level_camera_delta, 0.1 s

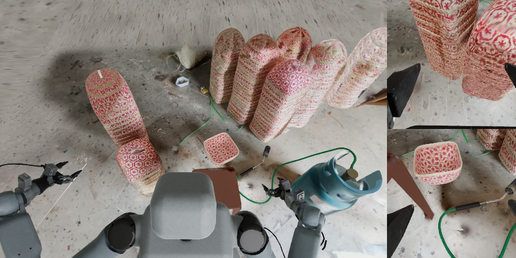R 425 1162 388, -31 59 75, 93 2 37, 101. L -596 988 406, 40 54 74, 88 1 -48, 91. Camera 1537, 0 85 53, 100 0 0

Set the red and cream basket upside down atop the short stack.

L536500524506502497460
